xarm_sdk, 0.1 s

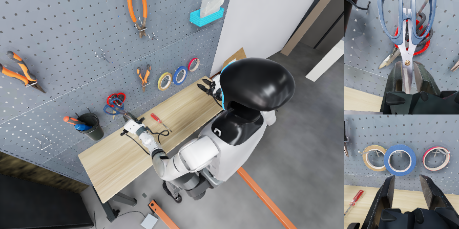R 315 -217 219, 98 17 -2, 17 -98 0, 42. L 391 209 203, 98 11 16, 4 -93 38, 18. Camera -74 287 835, 44 -34 -83, -61 -79 0
right.set_servo_cartesian([314.9, -216.6, 219.0, -172.2, -88.8, 2.1])
right.set_gripper_position(433)
left.set_servo_cartesian([390.6, 209.0, 203.0, 67.6, -66.0, 116.9])
left.set_gripper_position(183)

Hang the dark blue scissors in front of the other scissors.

right.set_servo_cartesian([314.9, -216.6, 219.0, -175.0, -88.8, 5.0])
right.set_gripper_position(438)
left.set_servo_cartesian([402.2, 208.6, 197.2, 68.4, -65.7, 116.4])
left.set_gripper_position(0)
